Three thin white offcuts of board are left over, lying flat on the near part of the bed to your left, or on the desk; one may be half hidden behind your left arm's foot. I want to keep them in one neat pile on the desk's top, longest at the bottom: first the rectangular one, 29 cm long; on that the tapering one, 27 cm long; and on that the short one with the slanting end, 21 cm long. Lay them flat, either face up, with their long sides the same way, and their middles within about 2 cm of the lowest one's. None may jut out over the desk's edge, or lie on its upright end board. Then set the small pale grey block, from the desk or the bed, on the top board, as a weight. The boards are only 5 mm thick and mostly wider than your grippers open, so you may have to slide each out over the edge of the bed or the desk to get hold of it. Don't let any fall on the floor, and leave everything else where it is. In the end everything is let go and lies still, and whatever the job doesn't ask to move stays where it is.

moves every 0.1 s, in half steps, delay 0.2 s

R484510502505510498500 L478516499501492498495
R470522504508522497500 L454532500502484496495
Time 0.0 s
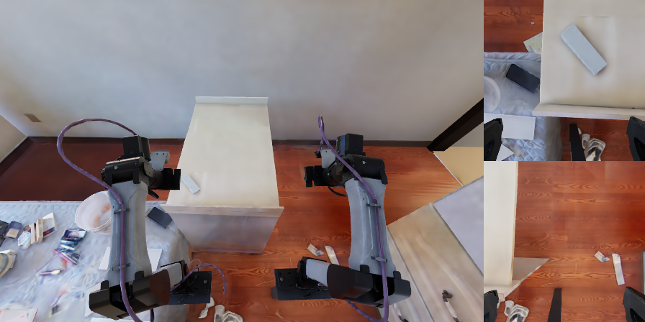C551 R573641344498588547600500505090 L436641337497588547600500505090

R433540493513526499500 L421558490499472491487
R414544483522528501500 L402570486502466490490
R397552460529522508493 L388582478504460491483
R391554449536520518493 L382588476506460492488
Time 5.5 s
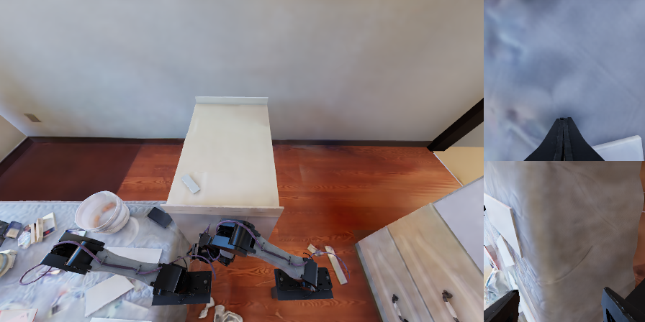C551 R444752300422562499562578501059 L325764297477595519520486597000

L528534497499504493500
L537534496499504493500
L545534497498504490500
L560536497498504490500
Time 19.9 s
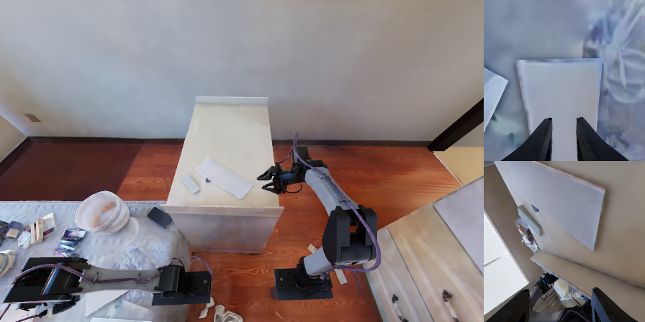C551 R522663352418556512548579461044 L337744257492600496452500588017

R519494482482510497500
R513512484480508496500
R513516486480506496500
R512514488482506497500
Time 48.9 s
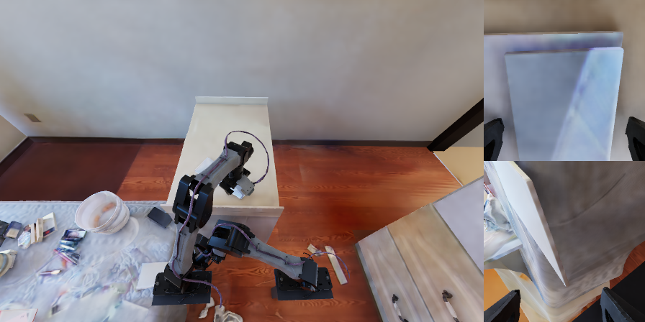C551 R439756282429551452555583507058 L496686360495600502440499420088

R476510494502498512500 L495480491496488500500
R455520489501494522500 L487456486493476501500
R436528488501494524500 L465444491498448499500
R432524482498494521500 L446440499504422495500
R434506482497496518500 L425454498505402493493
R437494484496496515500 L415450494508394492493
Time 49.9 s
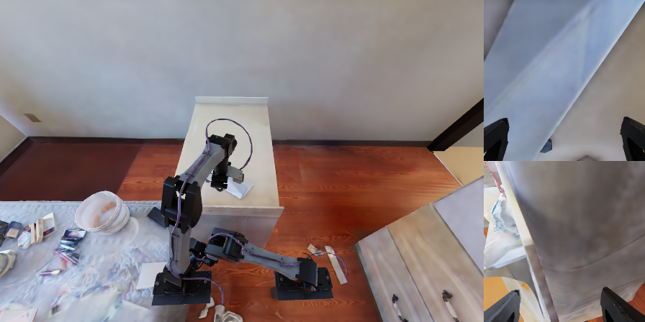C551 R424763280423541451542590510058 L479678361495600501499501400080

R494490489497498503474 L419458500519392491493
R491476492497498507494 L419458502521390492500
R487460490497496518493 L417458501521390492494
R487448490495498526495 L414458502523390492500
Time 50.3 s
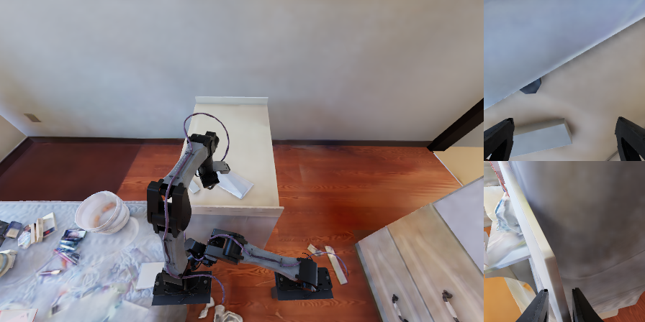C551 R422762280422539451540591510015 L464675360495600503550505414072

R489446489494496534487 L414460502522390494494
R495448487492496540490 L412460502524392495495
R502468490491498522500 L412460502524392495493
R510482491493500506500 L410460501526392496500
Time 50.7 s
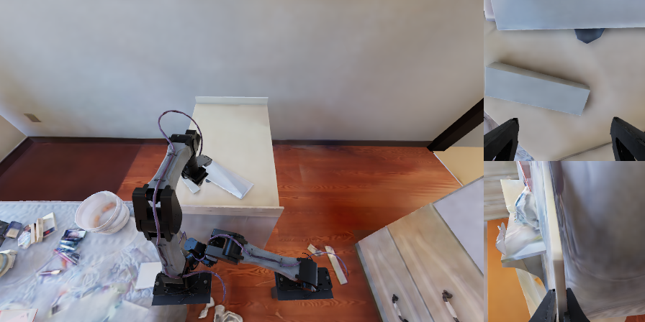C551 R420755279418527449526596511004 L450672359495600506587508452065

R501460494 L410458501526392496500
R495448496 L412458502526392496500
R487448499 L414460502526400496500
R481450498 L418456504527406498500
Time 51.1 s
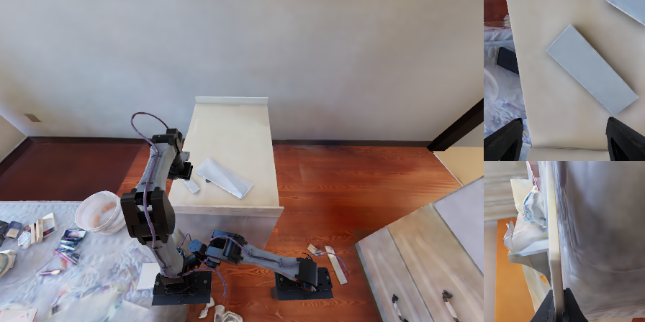C551 R423755278417524449523597508004 L436670358492599510600508503060

R478452499499498506497 L425454507529416499500
R478452499499498506497 L433452510528424501500
R478454499499498506497 L441454510525440502500
R478454499499498508497 L448454510523452503500
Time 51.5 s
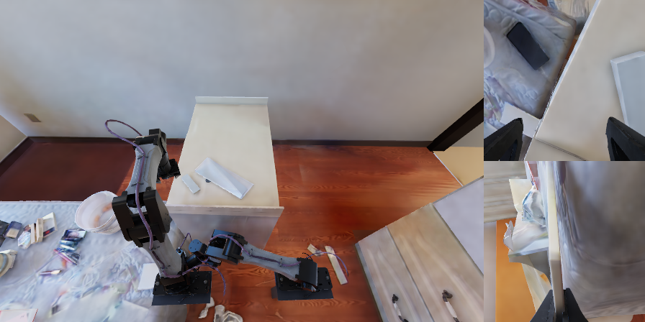C551 R424755278418525449524597508004 L423669357489599511588505547060

R480456500501498509497 L466460509517470505500
R486464498501498509497 L480466511513482506500
R490476498501498507497 L491470511511490505500
R497490497 L491470511511492505500
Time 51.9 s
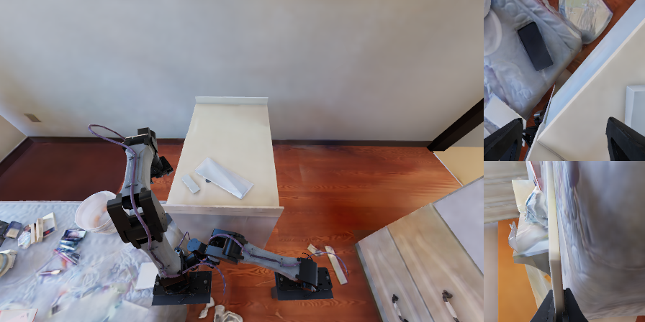C551 R422751278417524449524597507004 L417667357487598513576501565060

L492472509510494507500
L492474509508494506500
L492476508508496506500
L496480505507498503500
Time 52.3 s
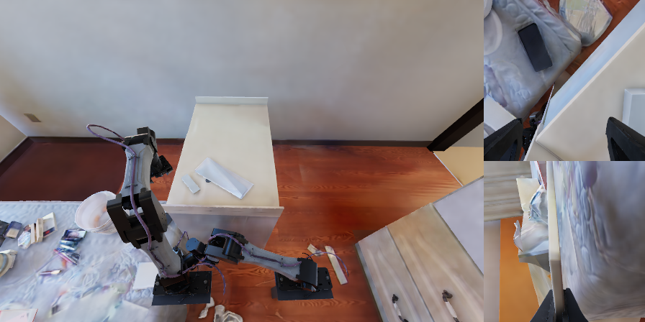C551 R421749278417522448522597507004 L416666357486598514574501567060

L499488502
R503504499 L500490500
R503506499 L500492500
R503506499 L500496500
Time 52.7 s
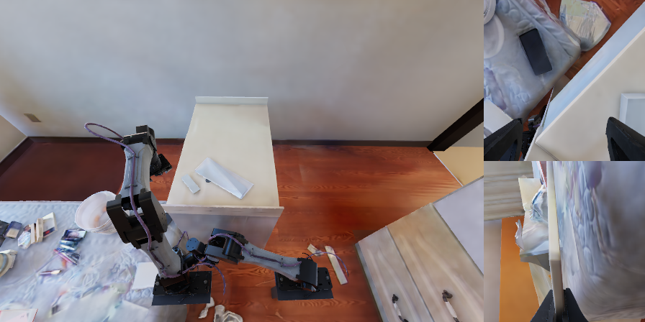C551 R421748278417522448521598508004 L416664358484597517573500568060

R503506499
R503506499
R503506499
R503506499
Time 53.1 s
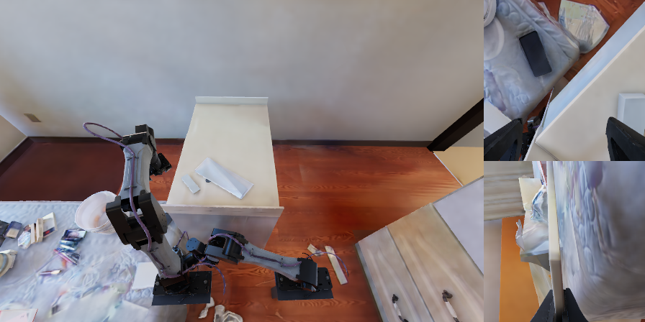C551 R421748278417521448520598508003 L416663358484597518573500568060

R502506501
R502506501
R502506501
R502506501
R502506501
R502506501
R502506501
R502506501
R502506501
R502504501
R502504501
R502504501
R502498516525502507497
R503490534550502515497
R508470553575504519497
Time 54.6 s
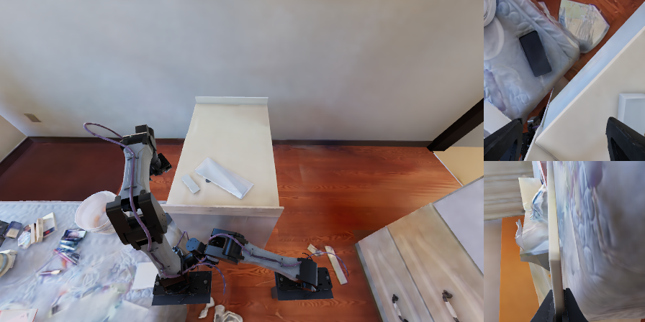C551 R421749278417522448520598509003 L416663358484597518573500568060

R499434569591504526497
R495386587603500529497
R502368601610498528497
R527352594601498517497
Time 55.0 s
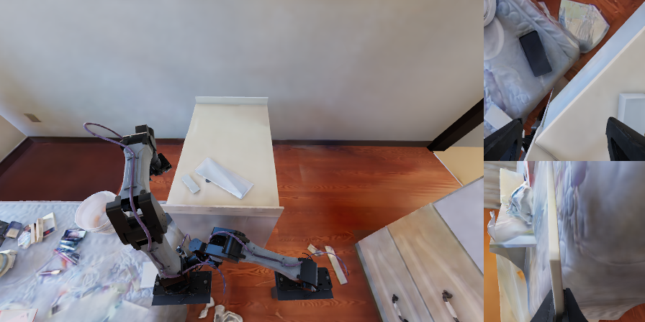C551 R427750280417534455516591538003 L416663358484597518573500568060

R547348583592496509497
R565342561565498500497
R574338545541500496497
R582338531511506496497
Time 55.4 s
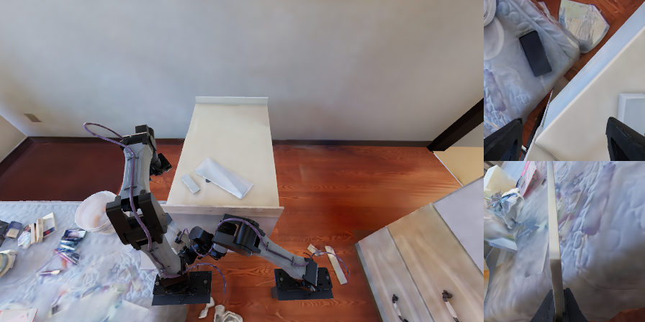C551 R432728292415543471508566575003 L416663358484597518573500568060

R588342523489510495497
R595346517467514497497
R601346508446514499497
R607348513427516503497
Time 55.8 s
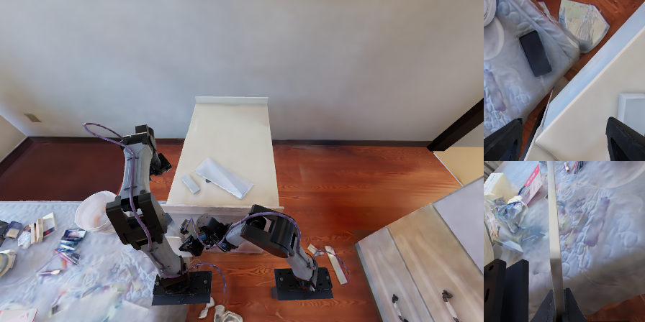C551 R444702297413544478509558581003 L416663358484597518573500568060

R610348519414516507497
R611362541409516509497
R610372558408516513497
R602402587415520509497
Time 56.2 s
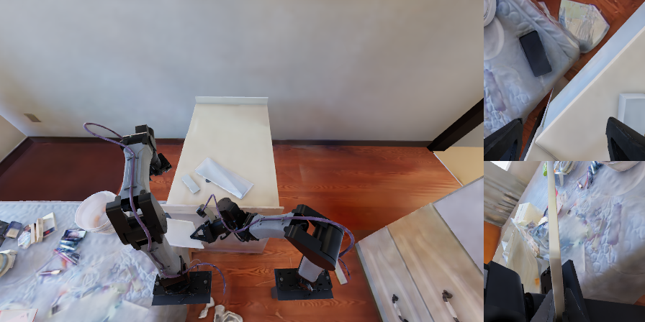C551 R457680301409535477513576563003 L416663358484597518573500568060

R596424606423522508497
R580450628435526505497
R568460642447528501497
R552478648458530497497
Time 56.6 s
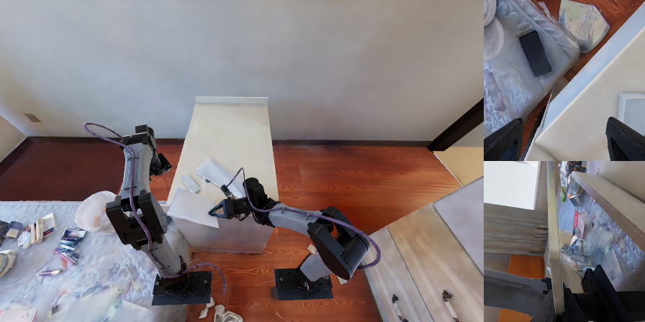C551 R476665321403519484516596522003 L416663358484597518573500568060

R547496649461530494497
R543512629465528491497
R541518618469526491497
R533522595477522492497
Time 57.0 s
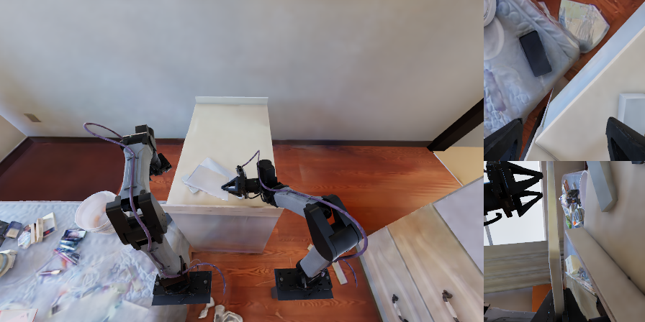C551 R484663347402518500518598500003 L416663358484597518573500568060

R528524582485518496497
R520534550488512497497
R515542526490508498497
R508522512496504500497
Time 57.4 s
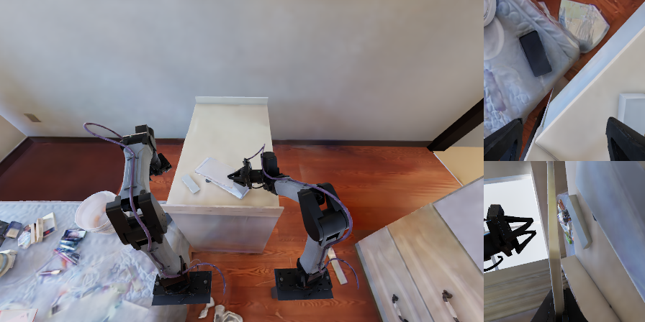C551 R488667361403522507521597489003 L416663358484597518573500568060

R508506508
R508496506
R508494506
R509496504
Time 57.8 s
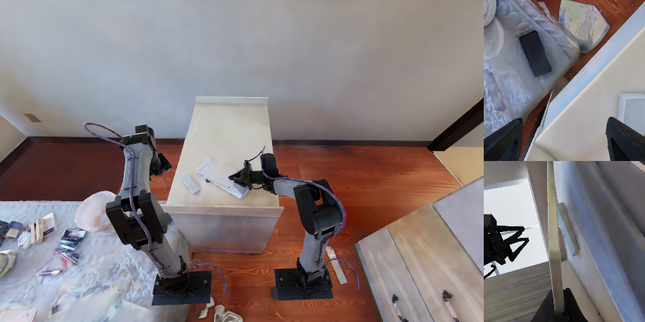C551 R489673364403523508522596485003 L416663358484597518573500568060

R509498504
R507498503
R506498501
R503496499
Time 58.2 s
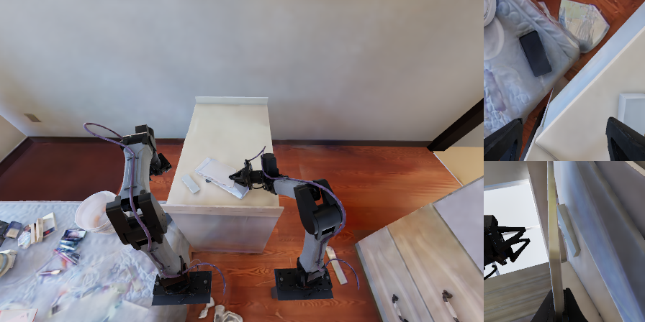C551 R490673364403523509521597485003 L416663358484597518573500568060

R501496498
R500494500
R500494500
R500494500
R500494500
R500494500
R500494500
R500494500
R500494500
R500494500
R500496500
R500496500
R500496500
R500496500
R500496500
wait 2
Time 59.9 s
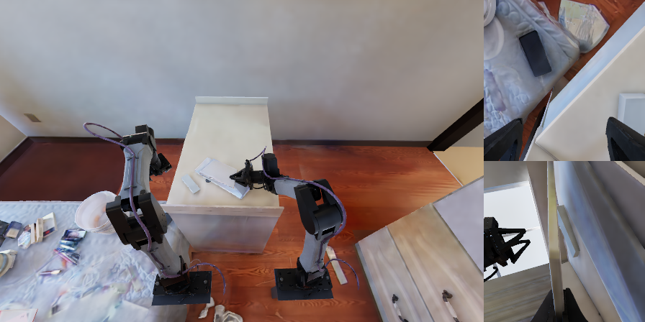C551 R490673364403523510521596484003 L416663358484597518573500568060

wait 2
R499508497496500494497 L518508508500496500500
R499518497494500489497 L539516515502492501500
R499520497496500489497 L559524521502492501500
R497520501499500493497 L570528524503492503500
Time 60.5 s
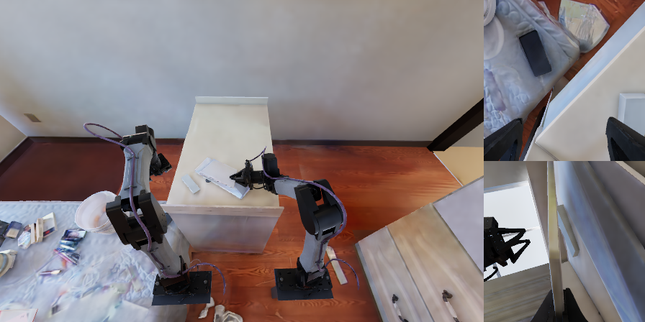C551 R490674364403524509522596483003 L416664358484597517573500568060

R498522499495502491514 L568524525505492504500
R501524498490502487508 L562522522507490505500
R502534494482502477510 L560520522507490505500
R506540492477502468500 L562520522507490505500
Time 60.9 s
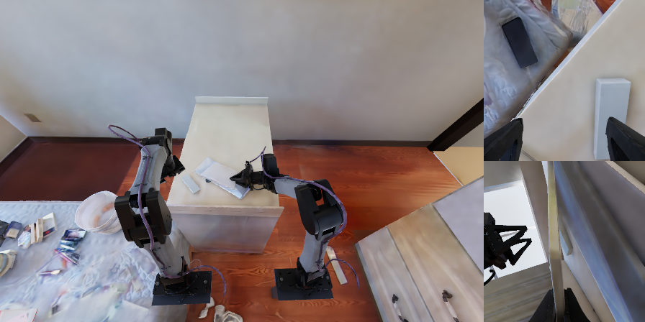C551 R491675363404527508525595481009 L429670361486598516574500568060

R505542489475502463508 L559520519504494506500
R506546487472500458506 L556524515502496505500
R502542490475500461507 L533520510500496504500
R497540492479498467505 L512516507499494506500
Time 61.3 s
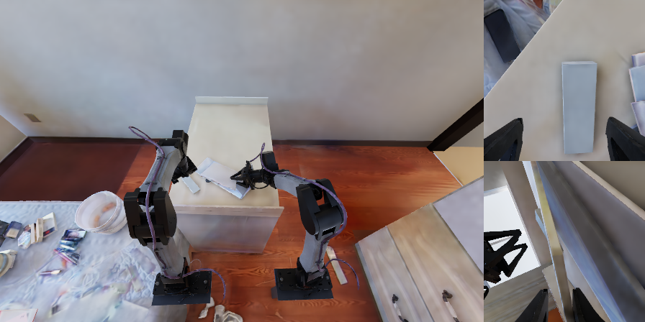C551 R492677364408538507535590474019 L440673363486597518574499567060

R500544485483498478500 L498510506499494506500
R506548481485498485500 L492510503498494506500
R519552471486498487500 L492512503498494506500
R528550464485498489500 L495512502498496506500
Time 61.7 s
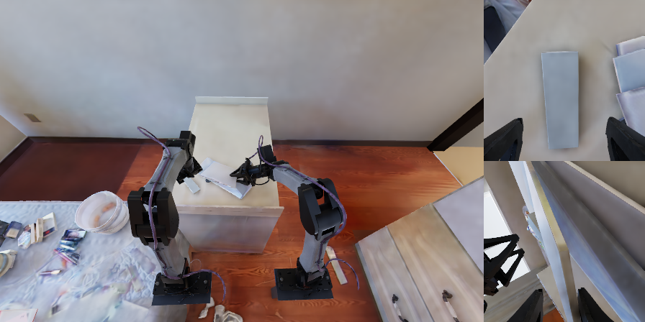C551 R492675365412547506544585472025 L444674364486597519575498567060

R541546450480498485500 L495510502498496506500
R552534444476500481500 L497506501
R552498450475502476515 L497502501
R548476455474504474515
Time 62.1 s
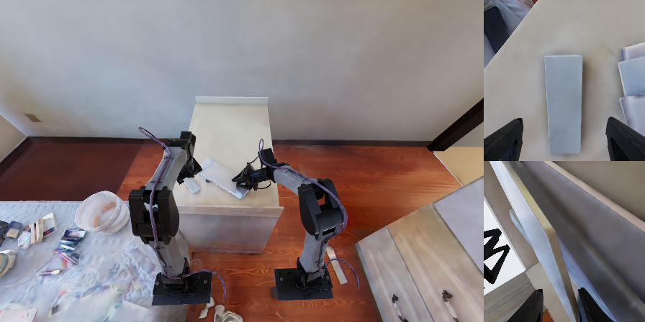C551 R495679361414551502548582468025 L443675364484597518573500568060

R541448465478514480508
R541424474486524487500
R542420472489530491500
R541424474488532493500
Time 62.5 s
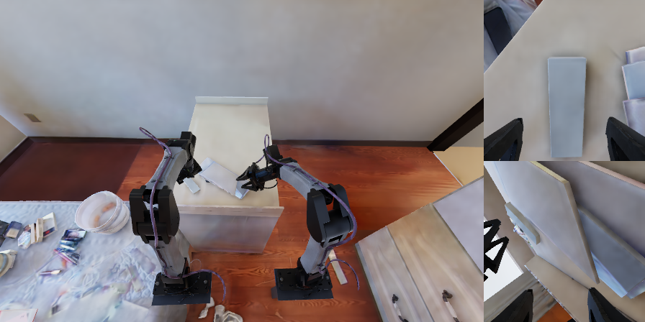C551 R501671357417556502552577462039 L443676364482597517572501569060

R534442477488528493500
R529456484490522493500
R518482493490516493500
R512498498490510493500
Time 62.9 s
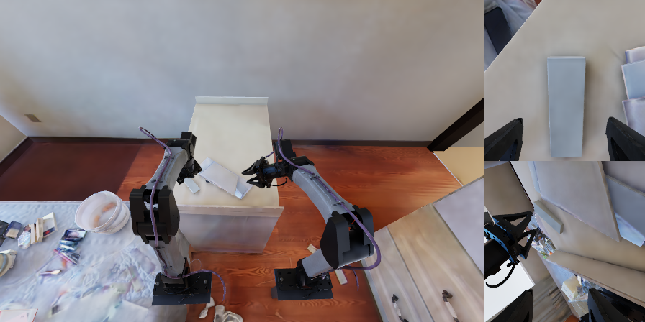C551 R507654353418556514546578458039 L443676364482597517573501569060

R509514499488508493500
R506518501490506493500
R506518502490506493500
R506516502492506494500
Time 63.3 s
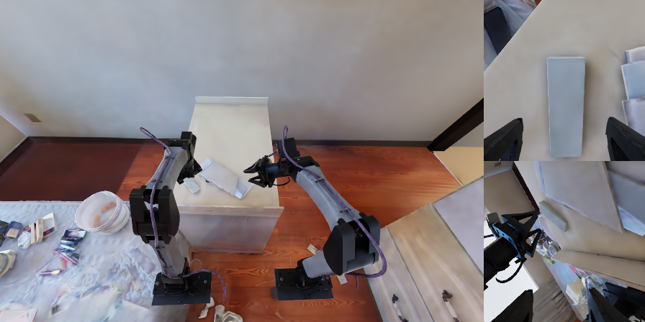C551 R508651352419556516545578456039 L443676364482597517573501569060

R506516502493504495500
R503512503495502496500
R501510503
R498508504
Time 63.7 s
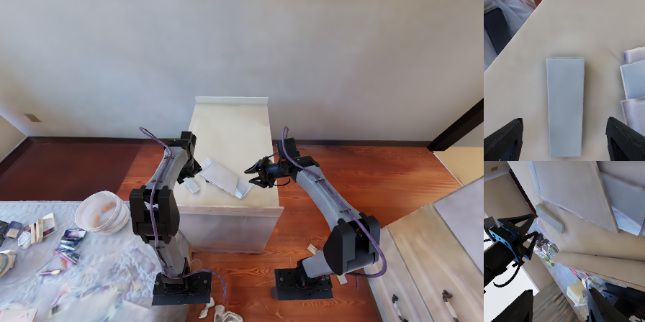C551 R509652352420558517545576454039 L443675365482597517573501569060

R498508504
R499506502
hold
hold
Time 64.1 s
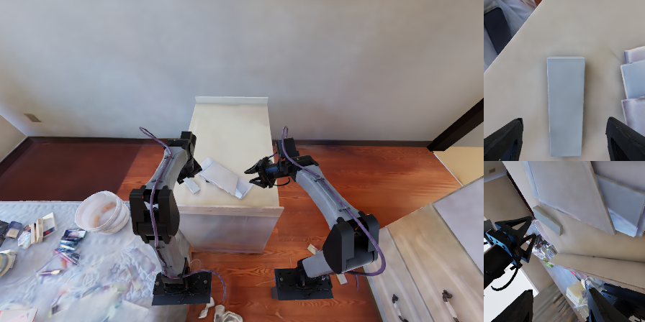C551 R509653352421559516546575452039 L443675364482597517573501569060

hold
L506514502503500499500
L511528505507500499500
L509546504507500499500
L506554501
L500542504507498499500
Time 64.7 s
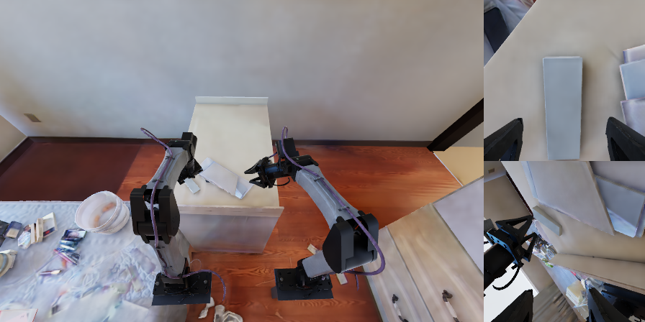C551 R509653353421559516546575452039 L444678364483597517573501568060

L499534506507498499500
L501526503
L502526496503498499500
L500518496501498498460
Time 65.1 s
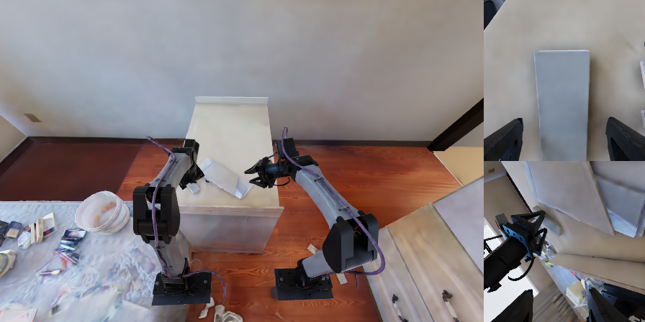C551 R509653353421559516546575452039 L444685364483597517573501568060

L501508498503498499460
L501506498503498499460
L501506498501498498466
L502506496501498498466
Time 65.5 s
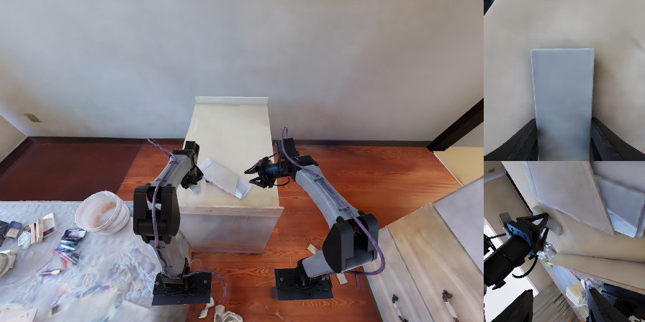C551 R509653353421559516546575452039 L444687363483597517573501568034

L502506496501498498466
L502506496
L502506496
L500498489496498498490
L501488483494498499490
